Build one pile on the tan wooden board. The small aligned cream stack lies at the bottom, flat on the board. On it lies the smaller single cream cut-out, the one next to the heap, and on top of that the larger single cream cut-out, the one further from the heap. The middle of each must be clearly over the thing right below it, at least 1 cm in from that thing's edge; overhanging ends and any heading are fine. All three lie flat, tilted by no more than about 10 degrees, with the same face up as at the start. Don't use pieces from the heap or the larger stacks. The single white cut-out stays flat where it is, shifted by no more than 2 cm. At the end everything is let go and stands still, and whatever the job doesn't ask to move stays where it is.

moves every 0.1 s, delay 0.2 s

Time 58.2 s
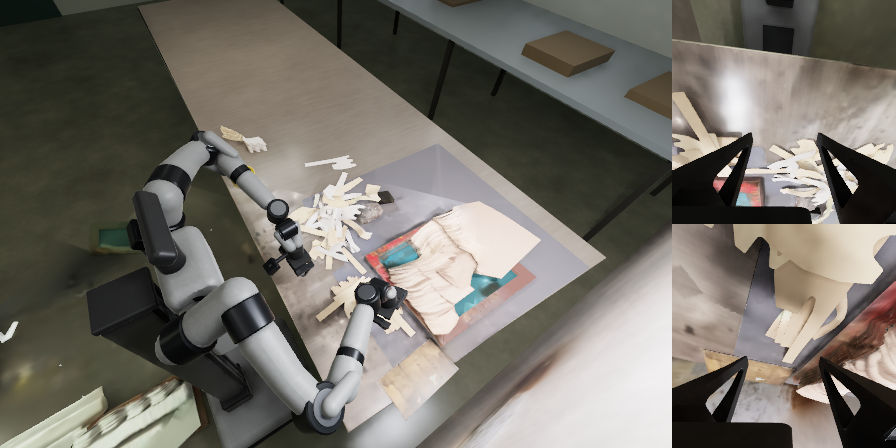C553 R547746340523596485555500584089e494675268 L469741382501600502441499581079e405650431

R502499511500502497500 L491496513
R499502506 L493496510
R498504501 L493496510499500500507
R500502498e503490504 L492496510499501500507
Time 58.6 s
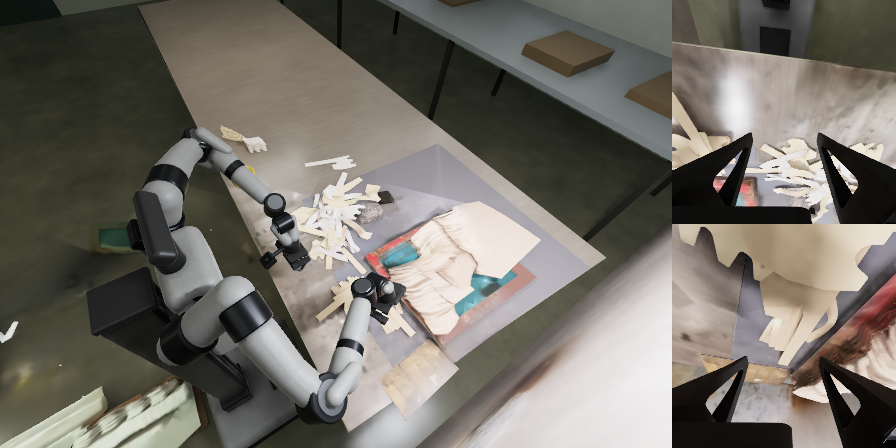C553 R547746344525596484557499582089e495675271 L466740387501600502441499581079e400647431

R500502498e503488504 L492496514500500500505
R502498501 L493495514
R504496502 L492496514
L493496513
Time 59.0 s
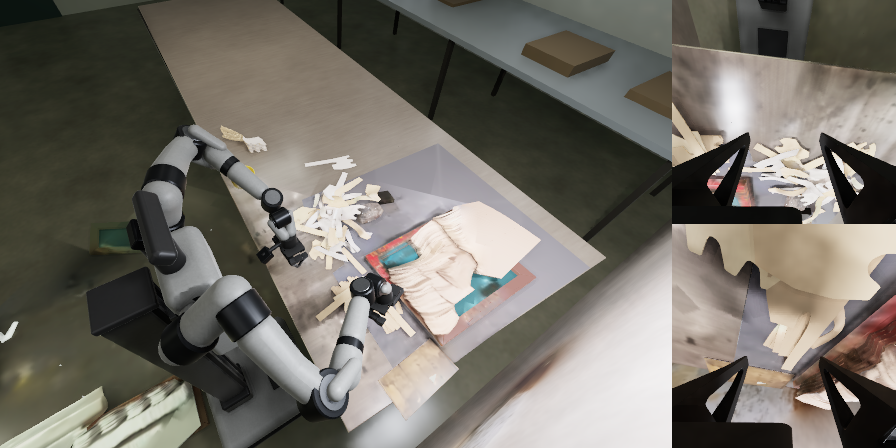C553 R545748343523596482557501582089e496673273 L463739391501600501442500581085e396645431

L493497511
Re502491503 L494497510
Re502489504 L495497509
R501498500 L496497508500500500505
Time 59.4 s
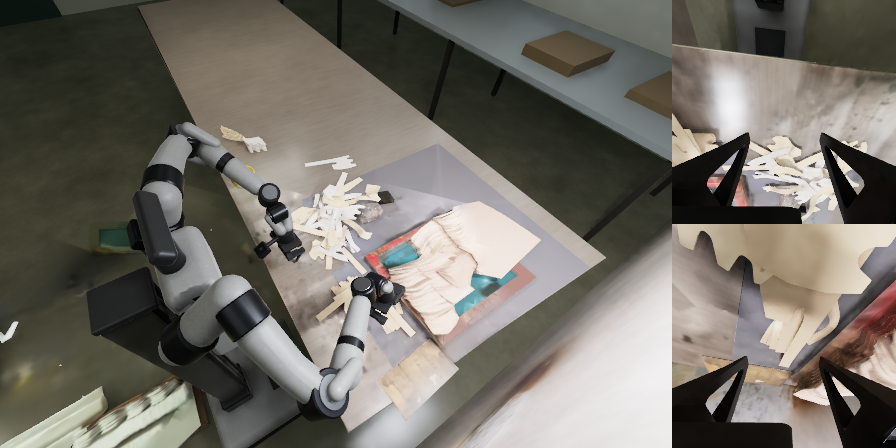C553 R546747344524595483557500582089e496673273 L461738395501600501442500581086e393643430

R501499501 L496497508500500500505
R499502500 L496497509
R498502500 L497498509
L498498509
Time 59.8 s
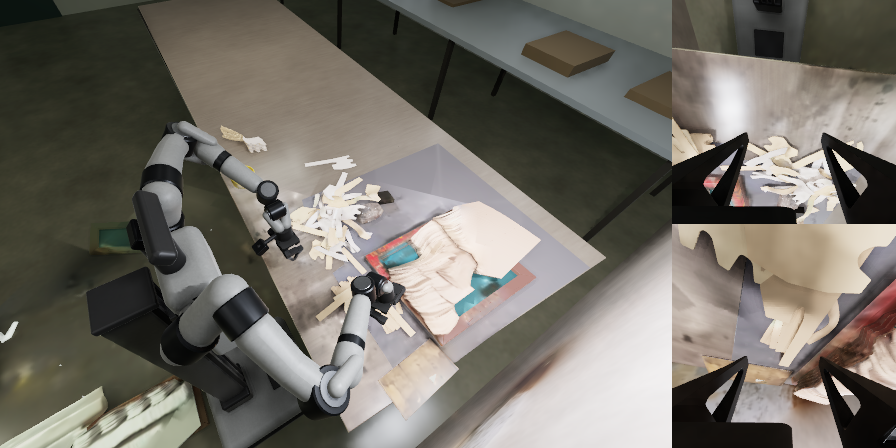C553 R546747344525595483557500582089e496670273 L459738397501600500442500581089e391642430

L497498508
Re501492503 L497497508
Re502492504 L497497507
R502498500 L498497507
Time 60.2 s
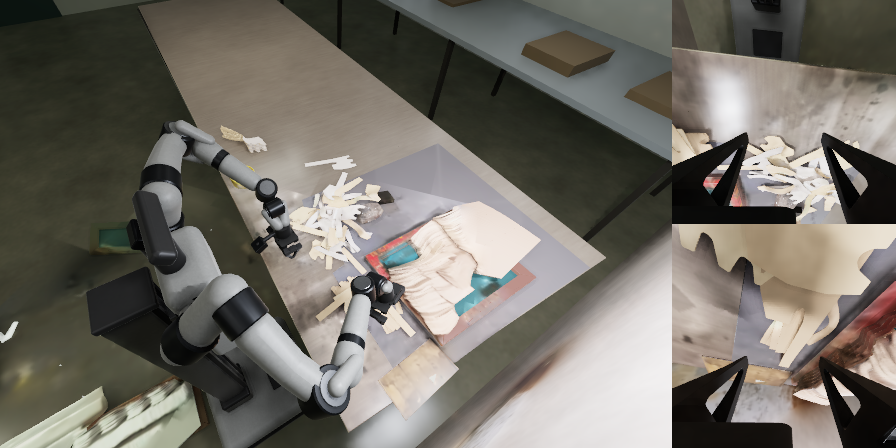C553 R546747344524596483557500582089e496670274 L458737399500600500442500581090e389641430

R502498501 L498498508
L497498508
L497498508
L498497507
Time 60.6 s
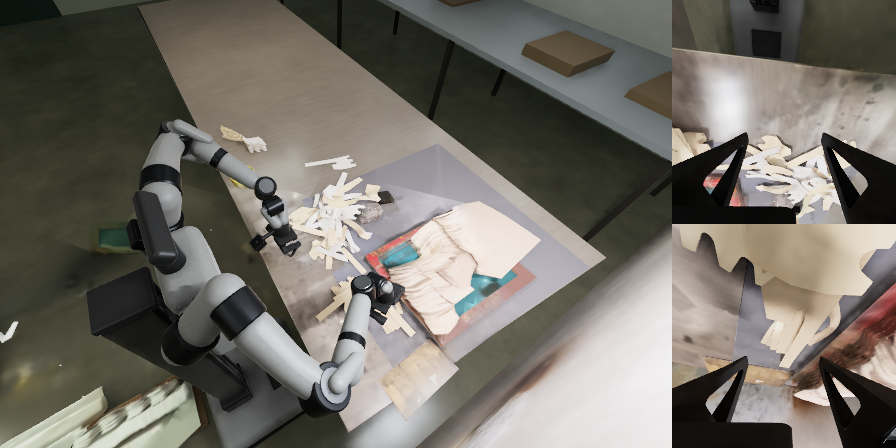C553 R546747344524595483557500582089e497668274 L457737400500600500442500581090e388640429

L498497507
L498498506
R498501499e501495503 L499498505
Re501495502 L499498504
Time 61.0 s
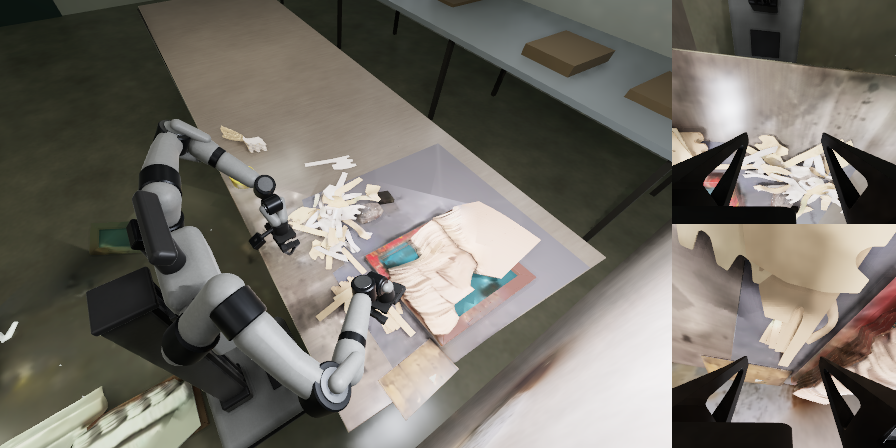C553 R547746344525595483558500582089e497668274 L456737402500600500442500581090e387640429

L499498503
L500498503
L500498503
L500499502
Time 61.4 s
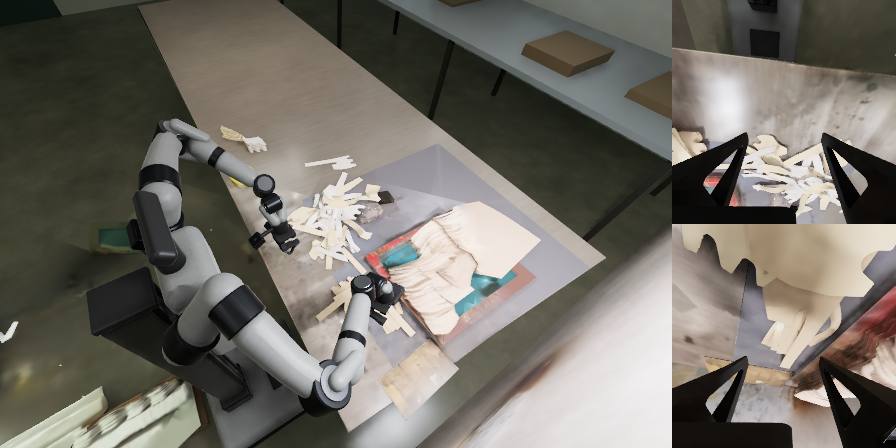C553 R546747343524596483557501582089e497667275 L456737403500600500442500581090e387640429

hold
hold
hold
hold
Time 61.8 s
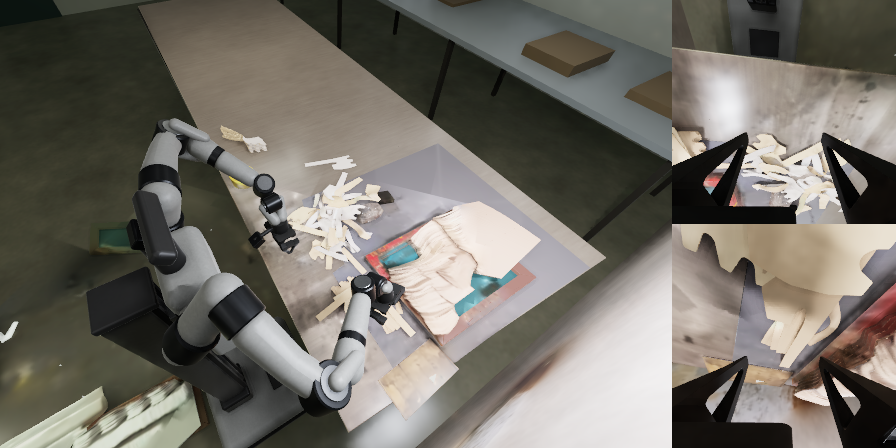C553 R546747343524595483557500582089e497667275 L456737403500600500442500581090e386639429

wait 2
R501507500500502500500
R501513500500504500500
R500517501500504501500
R498513500
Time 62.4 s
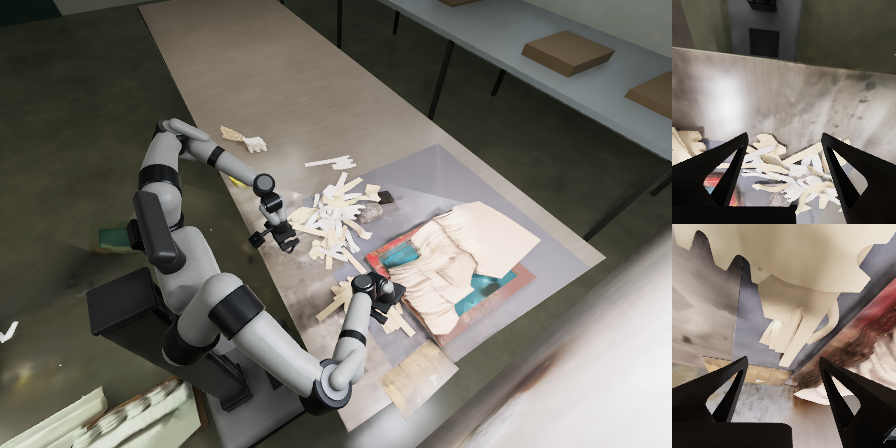C553 R547747344525595483559499581089e497667275 L456737403500600500442500581090e386639429

R498513499
R499514499
R498517499
R497514499
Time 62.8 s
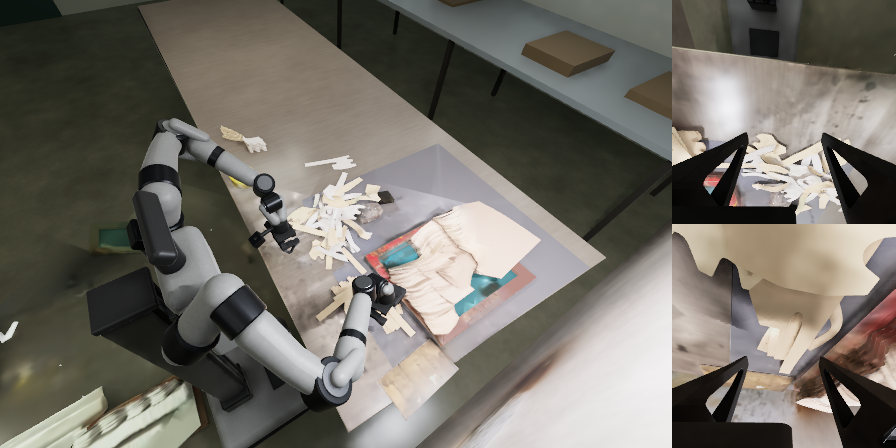C553 R547751344524596482561500579089e497670277 L456736403500600500442500581090e386639429

R498511500
R499511500
R499512499
R498511498
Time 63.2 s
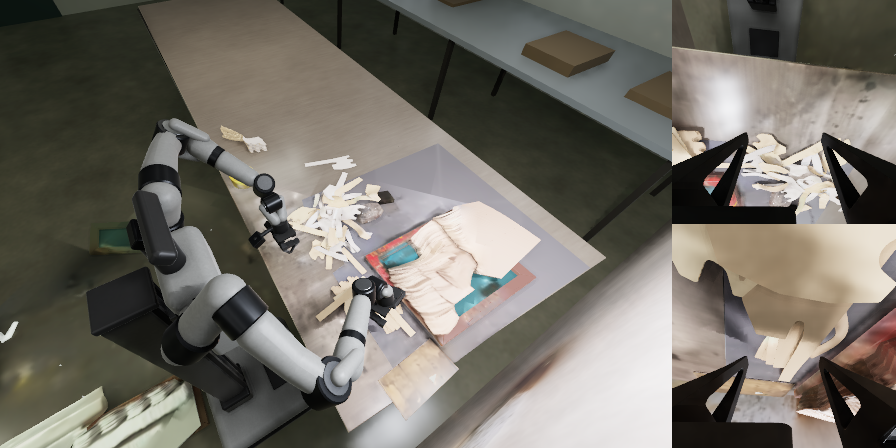C553 R547755344523596482561500579089e497672278 L456736403500600500442500581090e386639429

R498510499
R498507500500500500460
R497505500500500500460
R498503499499500500460
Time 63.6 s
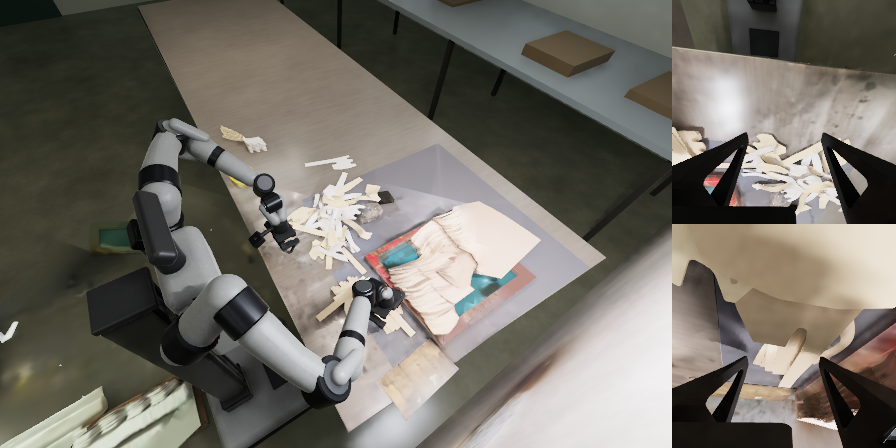C553 R547758344523596482562500579082e497674279 L456736403500600500442500581090e386639429

R498503500499500500460
R498503499500499501460
R497503498499500501460
R498497498
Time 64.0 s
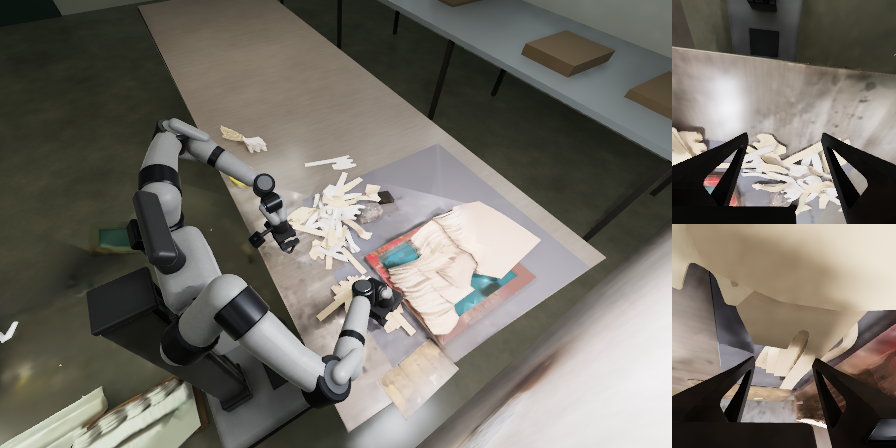C553 R548758344524595482562499579072e497674279 L456736403500600500442500581090e386639429

R498490499
R499491498
R500488498
R501484499
R501485499
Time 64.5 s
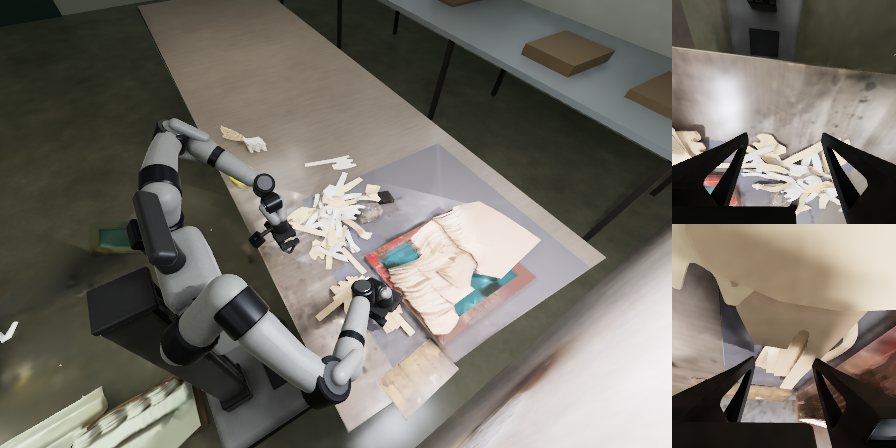C553 R547758344523596482562500579072e497674278 L456736403500600500442500581090e386639429

R502491499
R501496498
R500497499
R500497498
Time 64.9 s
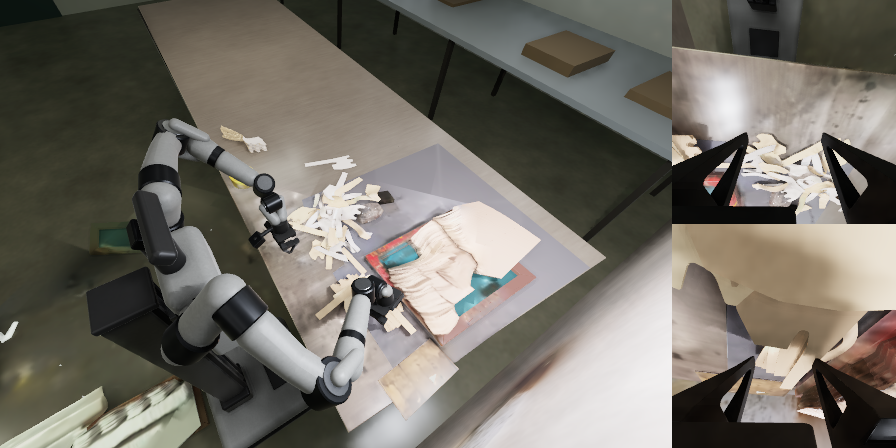C553 R547755344523596482562500579072e497672278 L456736403500600500442500581090e386639429

R501497498
R501497499
R501497500
hold
hold
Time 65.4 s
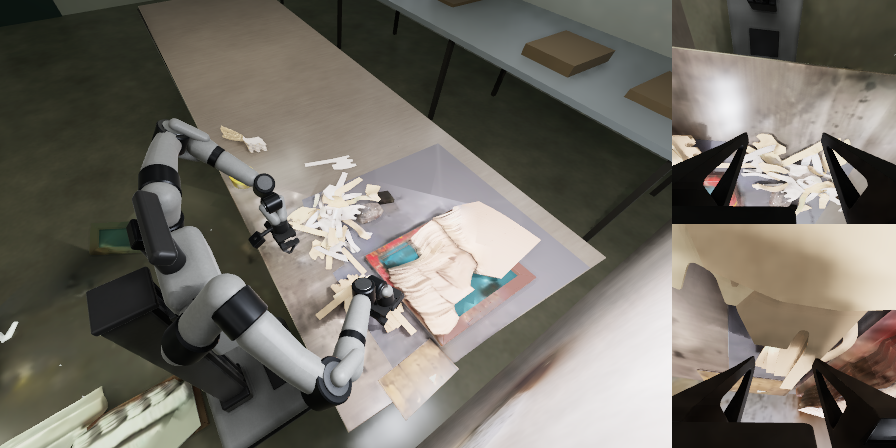C553 R547754343523595481562501578072e497672278 L456736403500600500442500581090e386639429

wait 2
R501500494
R502500489
R503500484
R503500485
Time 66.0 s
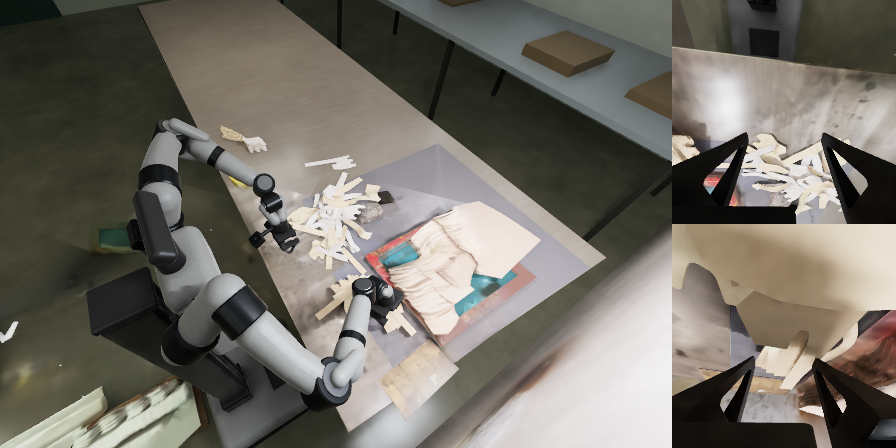C553 R547754342522595481563501578072e497671277 L456736403500600500442500581090e386639429

R502501492
R503502492
R503502491
R504501486
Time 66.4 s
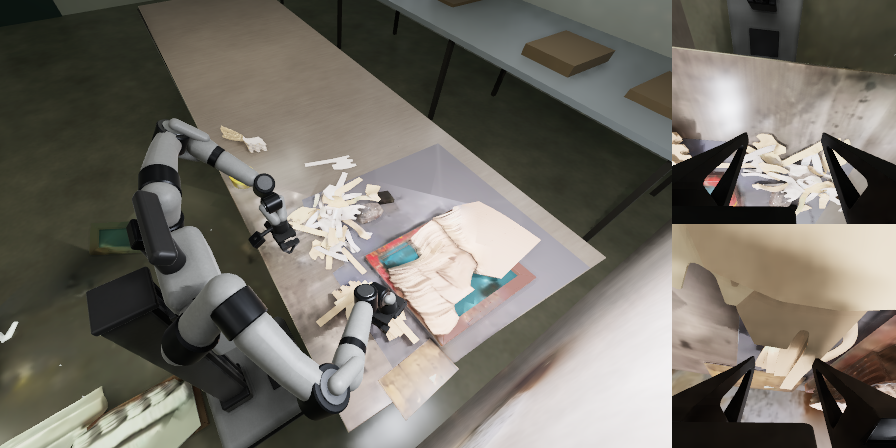C553 R548753336522595479563502578072e496669274 L456736403500600500442500581090e386639429

R505500486
R504500487
R504501487
R503502488
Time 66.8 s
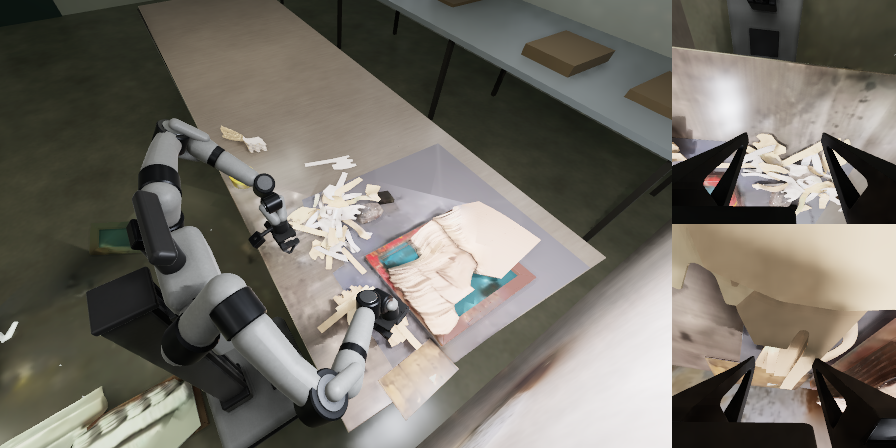C553 R549753332523595480563502578072e495667271 L456736403500600500442500581090e386639429

R504502488
R505502488
R505502487
R505502486
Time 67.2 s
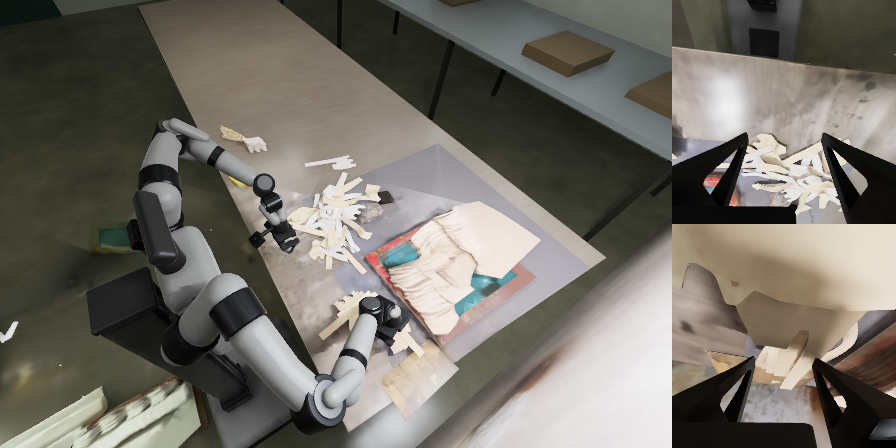C553 R551752326523595480563502578072e494664267 L456736403500600500442500581090e386639429

R506502486
R506502486
R506502487
R506503487
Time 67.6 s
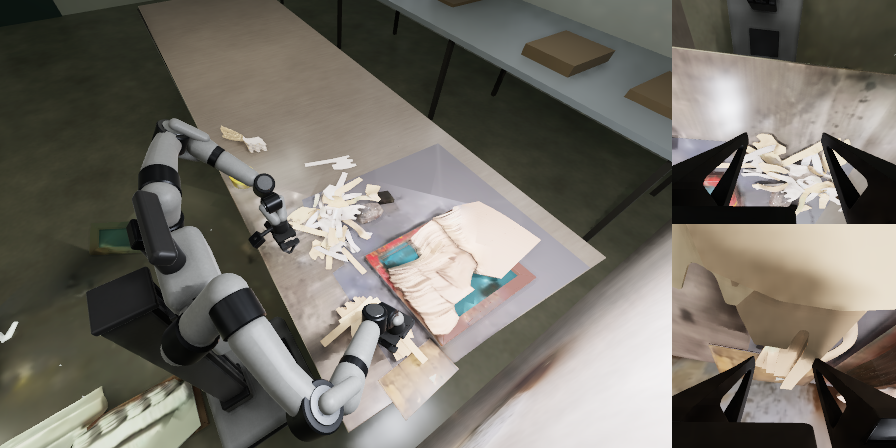C553 R552752321523595480562501578072e493663265 L456736403500600500442500581090e386639429

R508503487
R509503486
R509502485
R509503485
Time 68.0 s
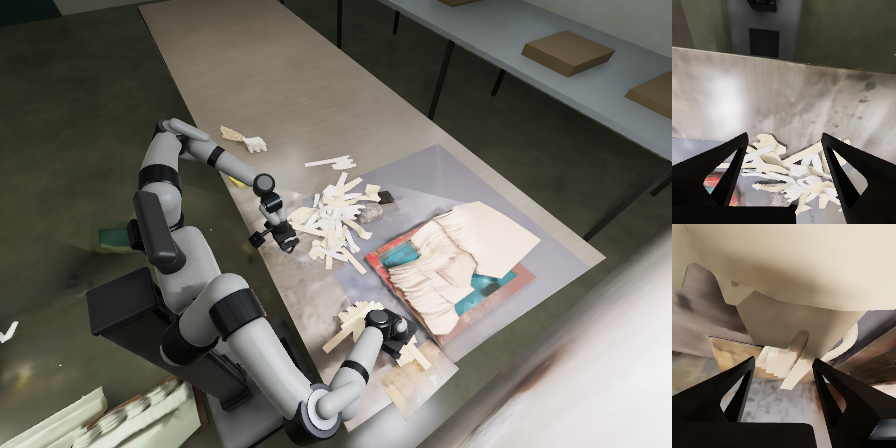C553 R554752317523595481562501579072e492661263 L456736403500600500442500581090e386639429

R509503485
R508503486
R509503487
R511503488
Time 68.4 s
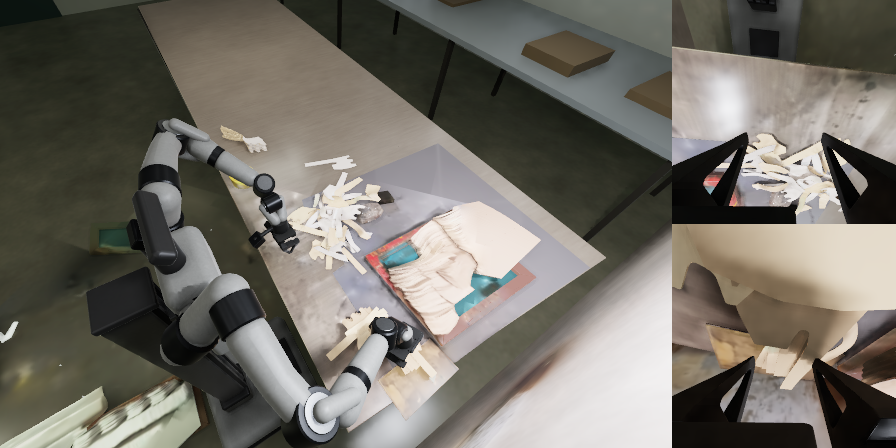C553 R557752311523595481562501579072e491660262 L456736403500600500442500581090e386639429

R511502487
R510503488
R511503487
R511503487
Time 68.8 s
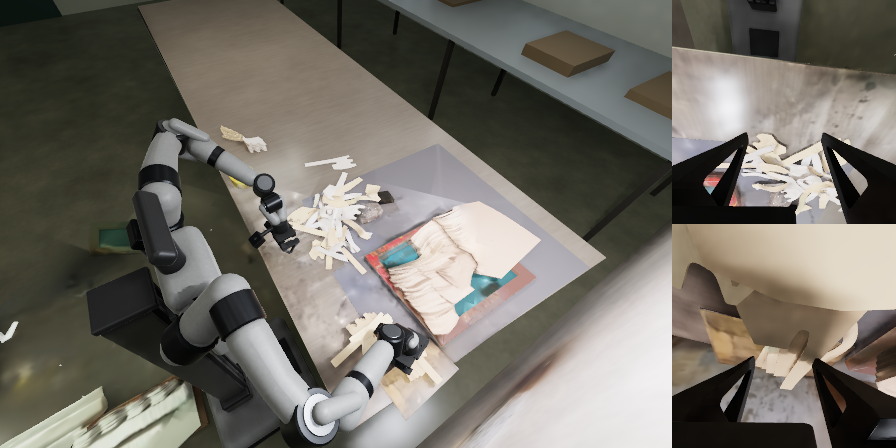C553 R560752307523595481562501579072e491660261 L456736403500600500442500581090e386639429

R510503488
R510503489
R511503489
R512503490
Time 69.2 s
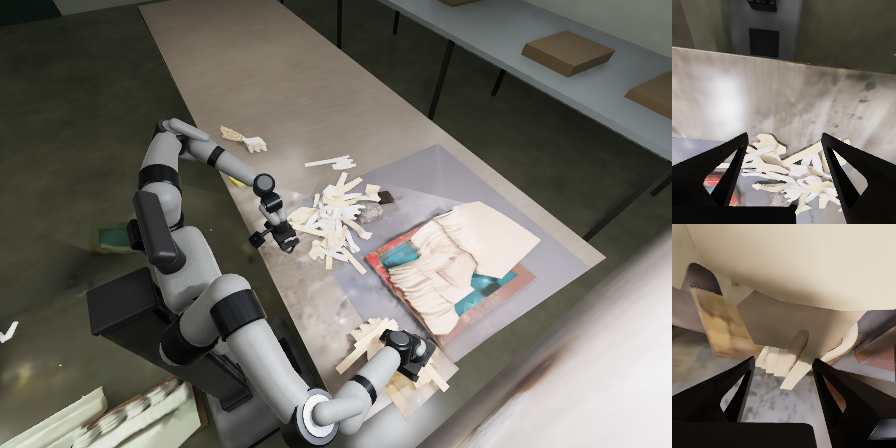C553 R564752302523595480562501579072e491660261 L456736403500600500442500581090e386639429

R512503491
R512504493
R512504493
R511504493
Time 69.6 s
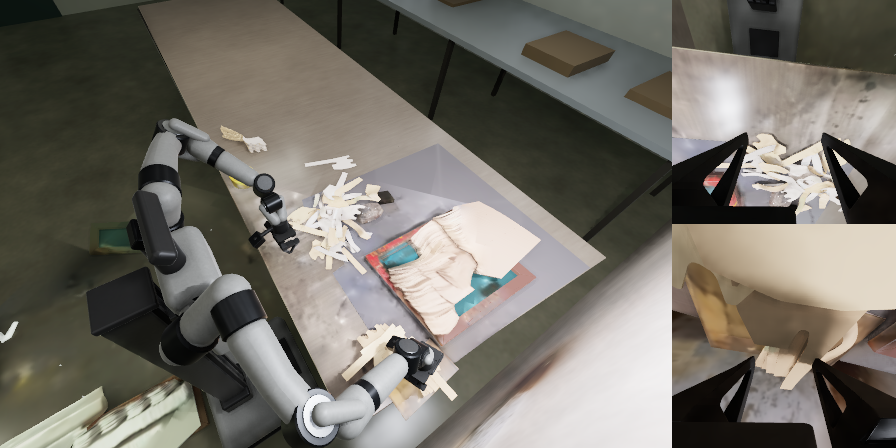C553 R569752297523595480563502578072e491660262 L456736403500600500442500581090e386639429

R511504494
R512504494
R512504494
R511505494
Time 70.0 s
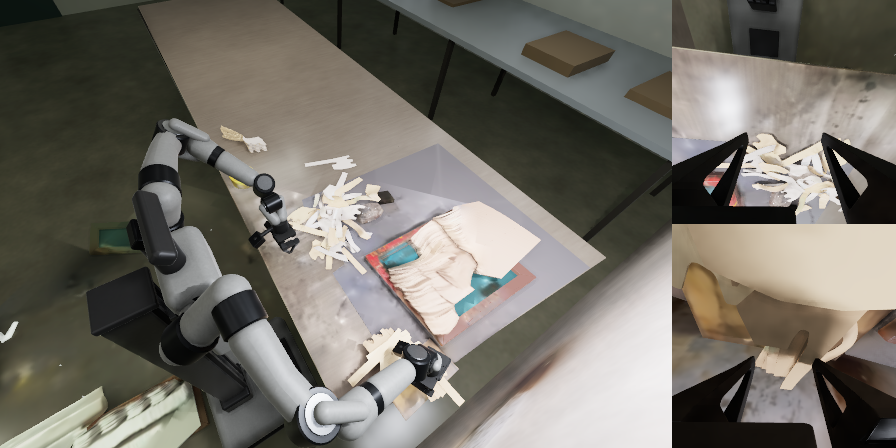C553 R573752293523595480562502578072e492662263 L456736403500600500442500581090e386639429

R510505496
R509505496
R509504496
R508504497
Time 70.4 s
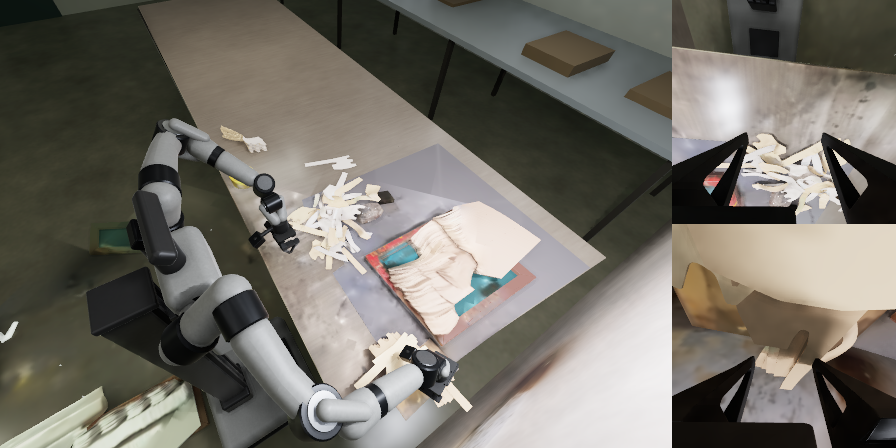C553 R577752290523595480563502578072e493663264 L456736403500600500442500581090e386639429

R504505499
R503507500
R504508500
R505508498
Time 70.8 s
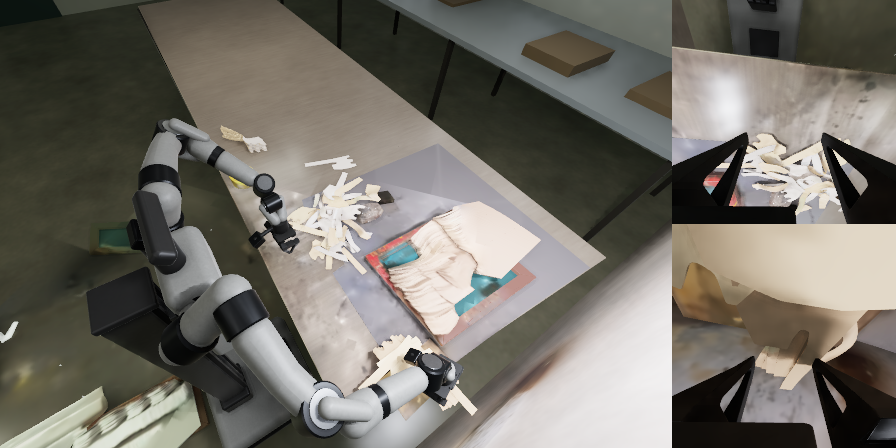C553 R580752288523595480562501578072e494665266 L456736403500600500442500581090e386639429

R503508499
R503508500
R503508500
R503508500
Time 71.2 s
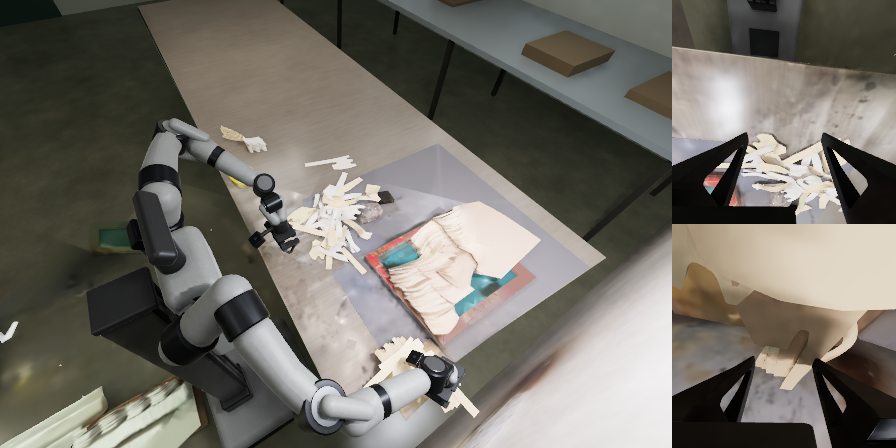C553 R582753287523595480562501578072e495666267 L456736403500600500442500581090e386639429

R503508500
R503508500
R501508501
R500509502
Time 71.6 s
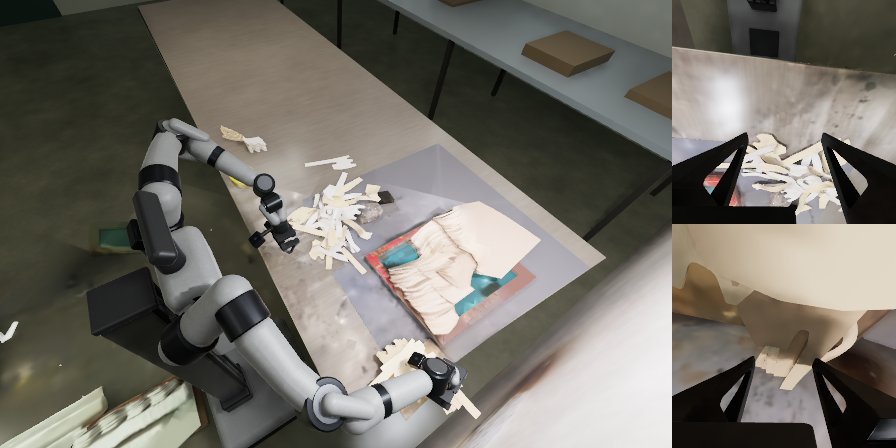C553 R583754286523595480562501578072e496668268 L456736403500600500442500581090e386639429

R499510502
R499510502
R499510501
R500508500
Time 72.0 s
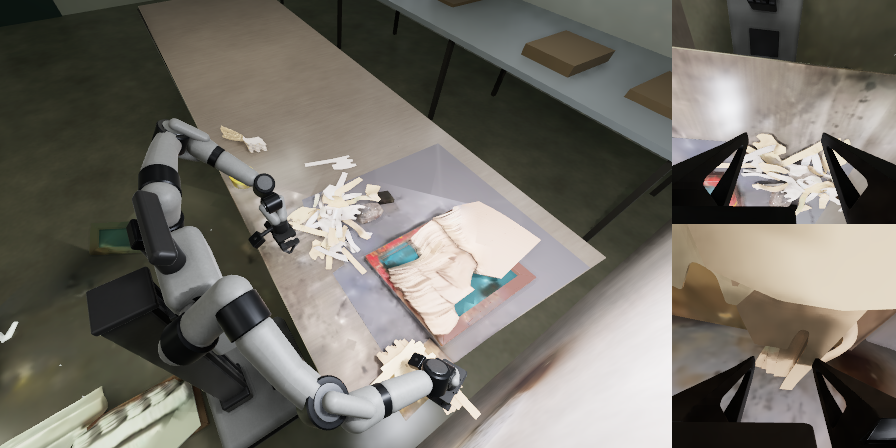C553 R584756286523595480562501578072e496669269 L456736403500600500442500581090e386639429

R500506501
R499505501
R499505501
R499505501
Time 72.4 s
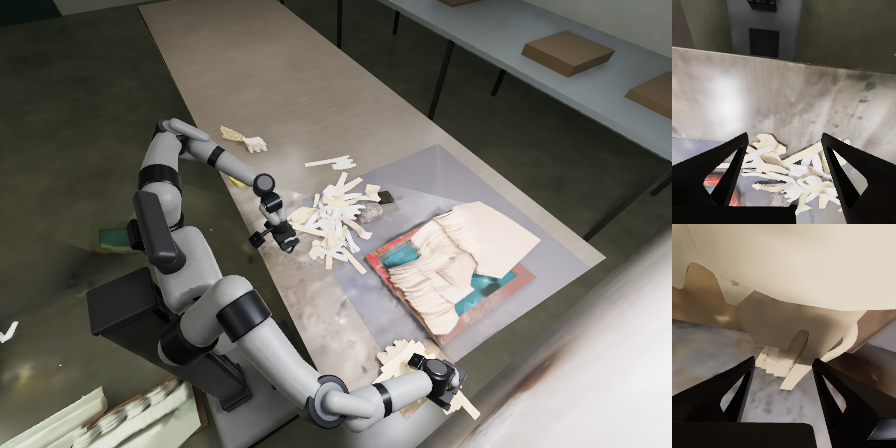C553 R584757286523595480562501578072e496670270 L456736403500600500442500581090e386639429

R499505501
R499505501
R499504501
R498503501
R498502501
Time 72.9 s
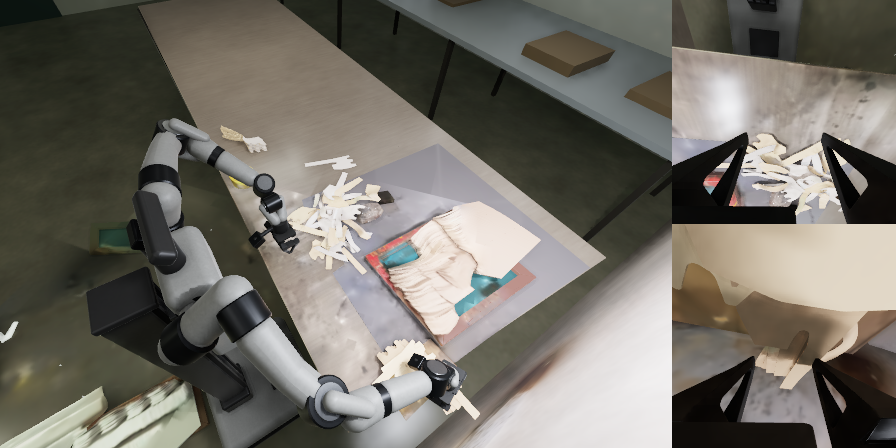C553 R584758286523595481562501578072e496670270 L456736403500600500442500581090e386639429

R499502501
hold
R499502501
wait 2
R499501501501500500519
R499501501501500500519
R499501499500500500518
R502496499
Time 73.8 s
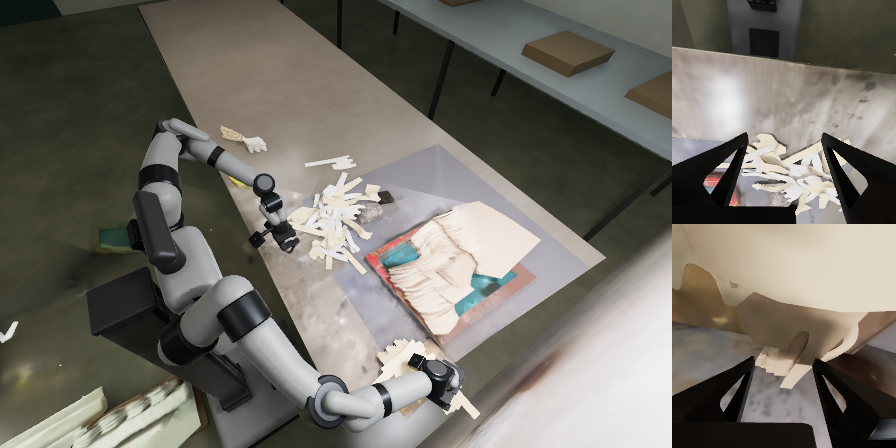C553 R584758286523595481562500578079e496671270 L456736403500600500442500581090e386639429

R503495500
R502496499
R501497499
R501492499
R501486499
R502480499
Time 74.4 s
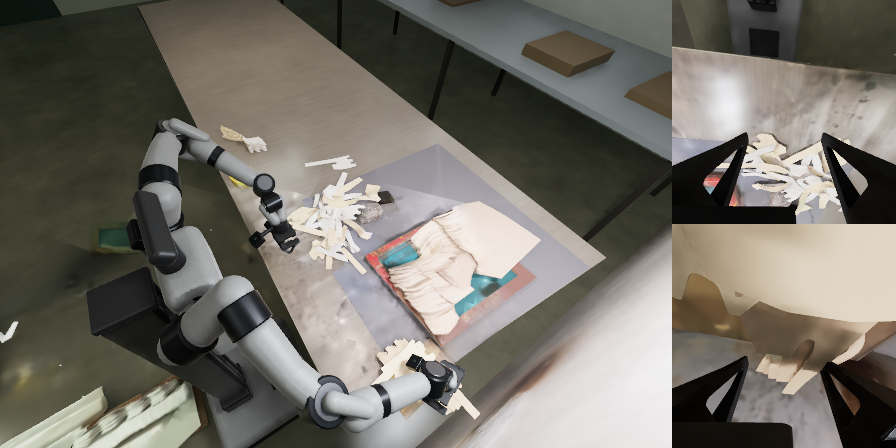C553 R583760286522596481562501578089e496671270 L456736403500600500442500581090e386639429

R502480497
R501486496
R498488496
R495487497
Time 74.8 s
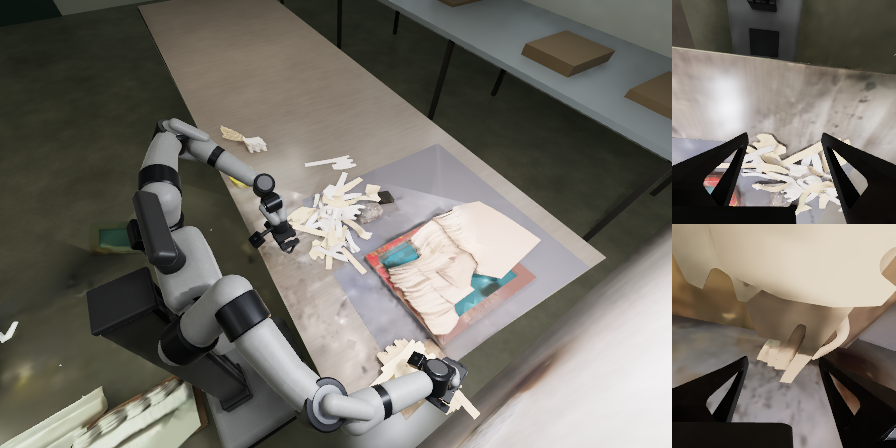C553 R583754287523596483562499579089e495668268 L456736403500600500442500581090e386639429

R495483497
R497481495
R497482495
R495483496
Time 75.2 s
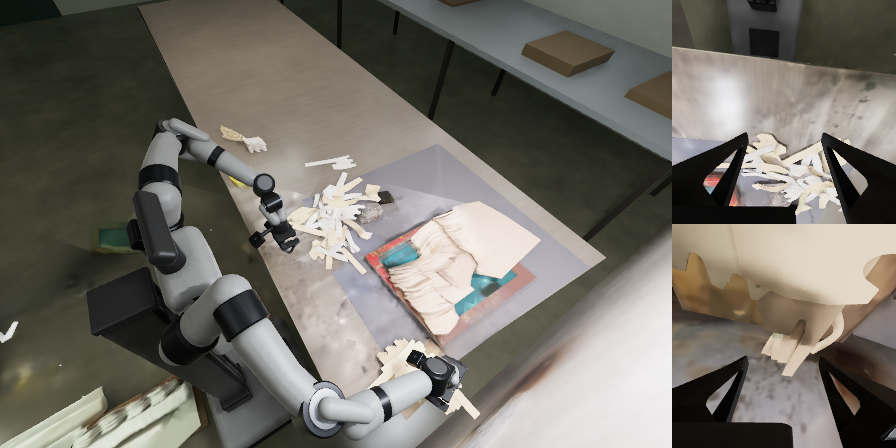C553 R581749287523596483562500579089e494664265 L456736403500600500442500581090e386639429

R495485497
R495484496
R494484495
R493484496
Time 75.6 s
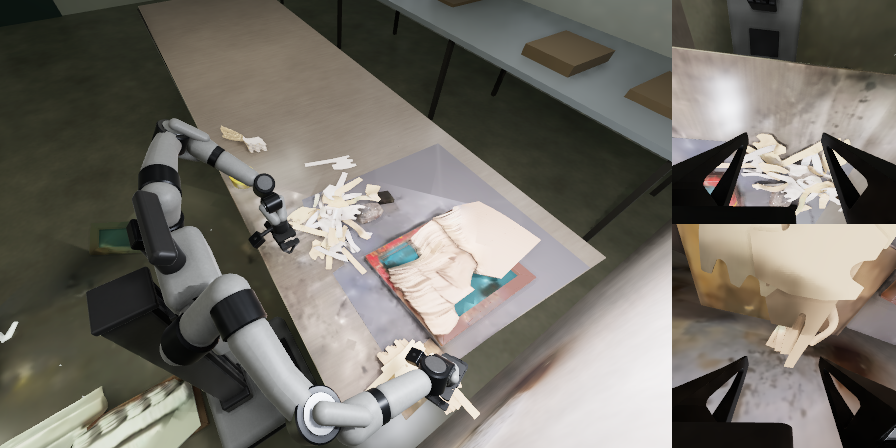C553 R580744287523596483562499579089e493660263 L456736403500600500442500581090e386639429

R494484496
R494484496
R494484496
R496489496
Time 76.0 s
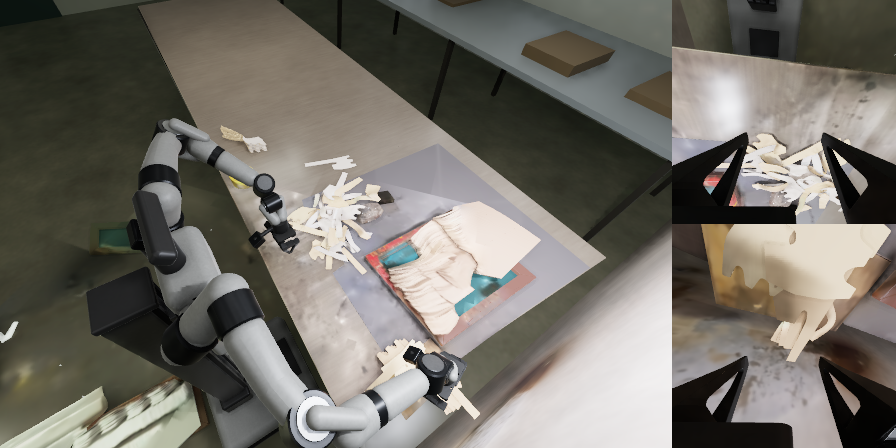C553 R577739287523596483562499579089e490655260 L456736403500600500442500581090e386639429

R499494496
R499499497
R499500498
R499499498
